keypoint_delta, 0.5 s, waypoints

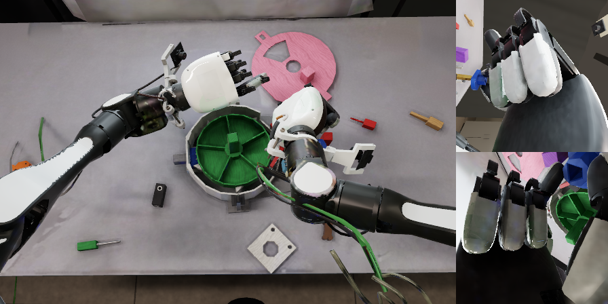R 135 722 267, 10 100 0, 7 0 -100, 24, tips 32 94 72, 37 47 77, 25 72 2, 41 69 -11, 56 66 -23. L 4 720 394, 64 77 6, 77 -64 7, 75, tips 24 -124 76, 30 -27 86, 11 -76 7, 25 -76 -5, 41 -76 -18. Camera 856, -3 94 33, 100 3 0

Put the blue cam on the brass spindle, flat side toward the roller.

R500510501501499477498499525t500500500i500500500 L500500500504496500496503500t500500500i500500500
